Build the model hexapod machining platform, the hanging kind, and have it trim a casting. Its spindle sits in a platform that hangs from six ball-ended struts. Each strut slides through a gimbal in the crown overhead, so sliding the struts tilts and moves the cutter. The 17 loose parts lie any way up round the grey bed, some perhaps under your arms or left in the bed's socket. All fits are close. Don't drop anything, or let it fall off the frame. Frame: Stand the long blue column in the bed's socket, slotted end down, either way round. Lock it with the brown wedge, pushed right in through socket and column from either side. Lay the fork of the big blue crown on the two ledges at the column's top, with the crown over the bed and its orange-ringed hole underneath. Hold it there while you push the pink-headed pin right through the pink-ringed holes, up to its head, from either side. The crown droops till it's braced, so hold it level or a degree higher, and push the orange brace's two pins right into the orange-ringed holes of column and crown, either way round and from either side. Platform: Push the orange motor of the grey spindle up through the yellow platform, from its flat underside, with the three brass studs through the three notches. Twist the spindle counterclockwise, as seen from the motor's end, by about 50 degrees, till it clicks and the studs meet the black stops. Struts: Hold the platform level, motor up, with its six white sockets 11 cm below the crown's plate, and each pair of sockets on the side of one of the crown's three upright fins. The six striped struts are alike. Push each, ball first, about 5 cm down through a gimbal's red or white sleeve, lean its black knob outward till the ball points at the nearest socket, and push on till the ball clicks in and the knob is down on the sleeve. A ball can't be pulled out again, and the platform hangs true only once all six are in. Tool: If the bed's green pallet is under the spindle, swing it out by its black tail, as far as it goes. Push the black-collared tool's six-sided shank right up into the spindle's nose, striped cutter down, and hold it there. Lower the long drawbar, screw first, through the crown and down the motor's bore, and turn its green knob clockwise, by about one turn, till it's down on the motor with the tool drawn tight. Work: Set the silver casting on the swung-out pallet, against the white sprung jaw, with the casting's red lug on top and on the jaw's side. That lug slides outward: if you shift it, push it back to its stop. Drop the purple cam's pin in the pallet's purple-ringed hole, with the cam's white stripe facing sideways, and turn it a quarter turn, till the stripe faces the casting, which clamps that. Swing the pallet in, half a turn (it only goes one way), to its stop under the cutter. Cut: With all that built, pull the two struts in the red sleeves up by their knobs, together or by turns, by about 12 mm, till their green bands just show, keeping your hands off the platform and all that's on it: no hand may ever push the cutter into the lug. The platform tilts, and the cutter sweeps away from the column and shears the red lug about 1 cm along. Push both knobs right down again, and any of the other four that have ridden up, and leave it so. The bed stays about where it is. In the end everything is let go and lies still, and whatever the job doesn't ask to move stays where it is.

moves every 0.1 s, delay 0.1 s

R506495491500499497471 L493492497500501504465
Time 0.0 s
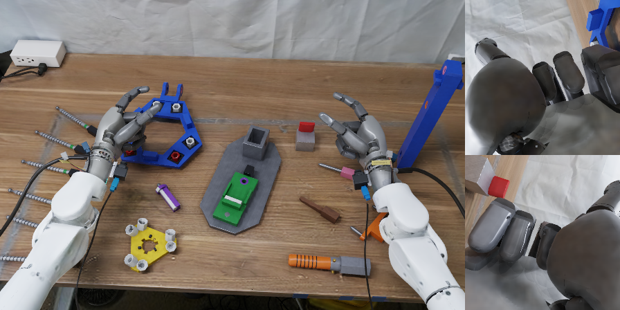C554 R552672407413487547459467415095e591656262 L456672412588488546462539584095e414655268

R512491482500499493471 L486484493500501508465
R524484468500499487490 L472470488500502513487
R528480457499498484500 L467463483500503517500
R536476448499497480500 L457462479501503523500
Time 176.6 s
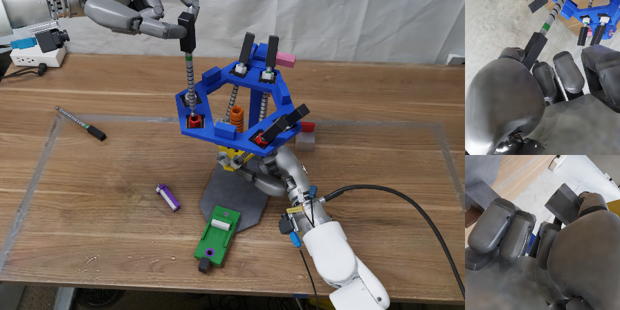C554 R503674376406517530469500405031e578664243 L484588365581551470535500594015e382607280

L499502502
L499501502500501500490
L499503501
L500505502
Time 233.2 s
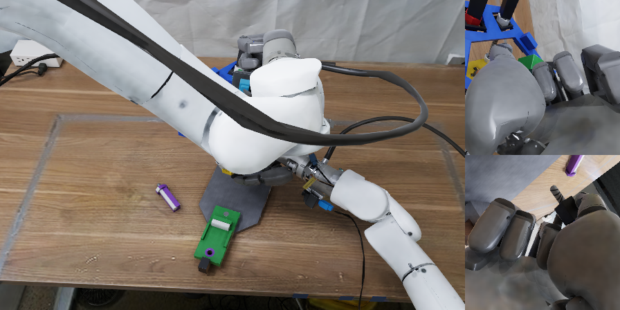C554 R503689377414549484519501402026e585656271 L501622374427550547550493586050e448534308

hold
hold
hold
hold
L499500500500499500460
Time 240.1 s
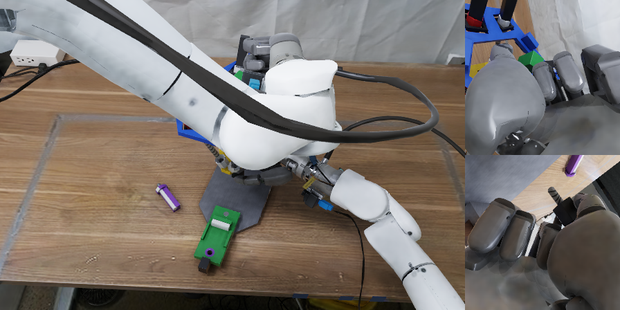C554 R503689377414549483519500402023e585656271 L502622374423547544549497587048e449537310

L501499501500500499460
L501500500500500499460e502497498
L501500500500500500476e503497498
L500500500500500500483
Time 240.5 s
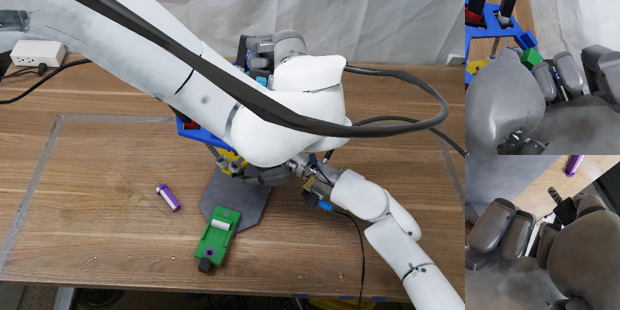C554 R503689377414549483519500402023e585656271 L503622374424547544549497587020e450537310

L500500500500500500483
L500500500500500500483
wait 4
L500500500500511500490
L500500500500522500490
L497501499499527501490
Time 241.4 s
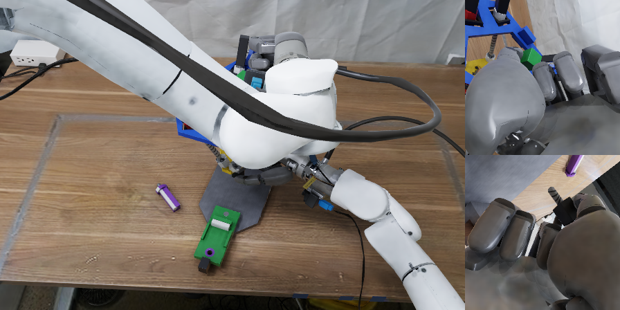C554 R503689377414549483519500402023e585656271 L503622375432547556562497579020e443536309

L497501499499527501490
L496500499499526501490
L496500499499526501490
L495500500500526501490
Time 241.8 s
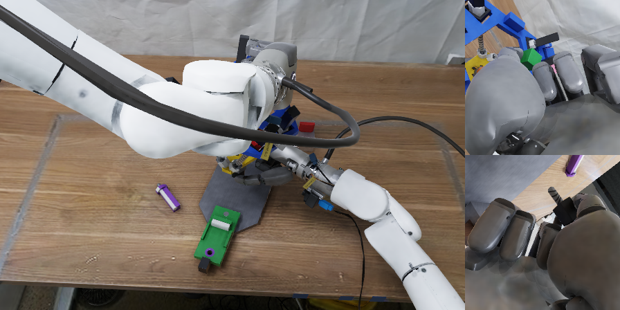C554 R503689377414549483519500402022e585656271 L504622375458547578587498548020e423534302

L495500500500526500490
L494500501499526500490
L494500502499525500490
L494500503499525501490
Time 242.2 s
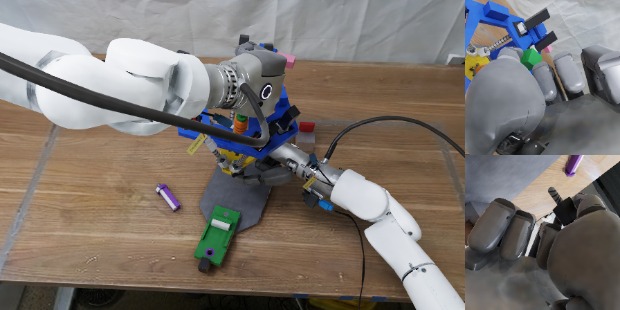C554 R503689377414549483519500402022e585656271 L504622374487547587599499515020e409535294

L495500503499525501490
L495500504499525500490
L496500504499525500490e491514504
L497500504499525500490
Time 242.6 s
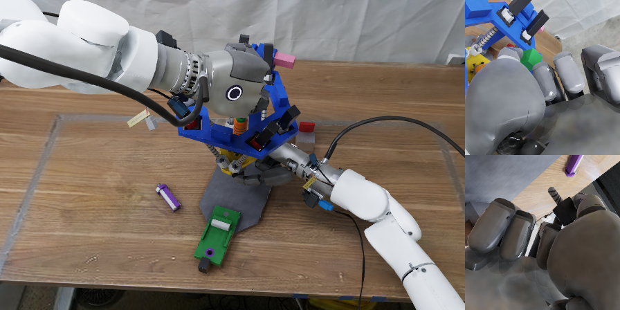C554 R503689377414549483519500402022e585656271 L504623373521548585597501476020e403538291

L498500505499525499490
L499499505500514499490
L500499505500503499490
hold
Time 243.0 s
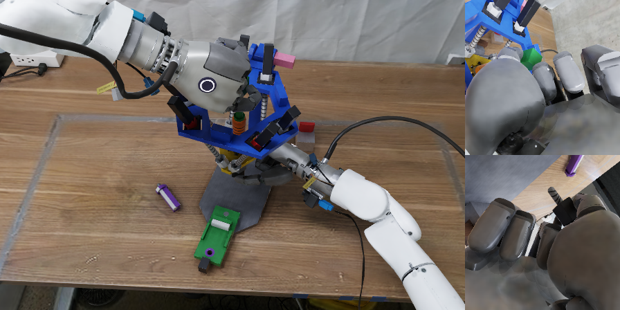C554 R503689377414549483519500402022e585656271 L503623374542549576588500452020e402542295

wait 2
L501499500500500500533
L501499500500500500533
L500500500500500500526
L499501500500500500505
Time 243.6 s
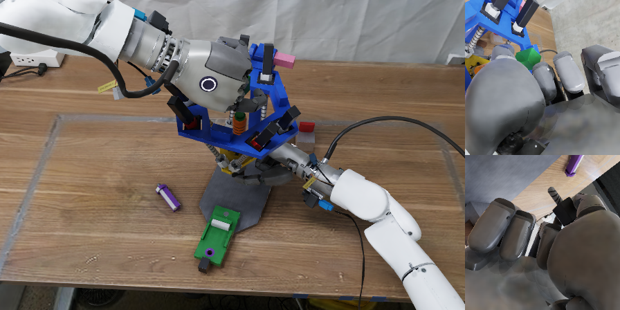C554 R503689377414549483519500402022e585656271 L503622375543548576587500452047e402542295

hold
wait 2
L500501500500490500500
L500500500500480500500
L501500494500478500500
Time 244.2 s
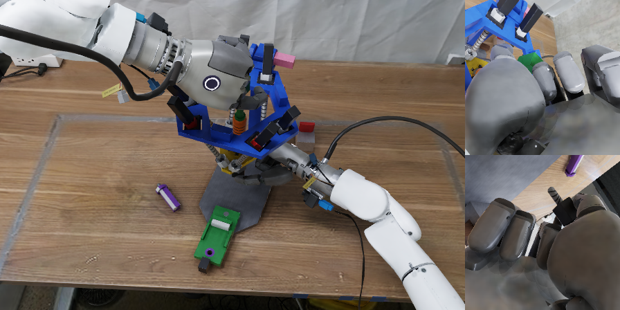C554 R503689377414549483519500402022e585656271 L503623376534548581592499462048e402542294

L502499493501478500500
L503499493500478500500
L505498493500478499500
L505498494501478500500e508499508
